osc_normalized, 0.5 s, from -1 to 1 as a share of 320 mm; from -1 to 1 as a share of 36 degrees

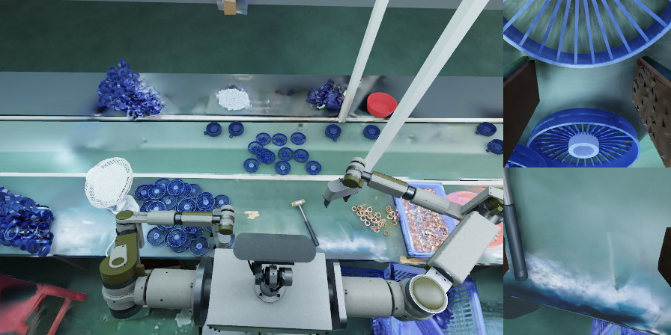R 424 -308 172, 0 0 -100, 35 -94 0, 84. L 276 220 19, -10 26 -96, -94 -35 0, 51. Camera -113 35 1261, 54 2 -84, 4 -100 0

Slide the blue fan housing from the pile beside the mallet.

[0.000, 0.000, 0.000, 0.000, 0.000, 0.000, -1.00, 0.027, -0.087, -0.007, 0.003, 0.006, -0.051, -0.23]
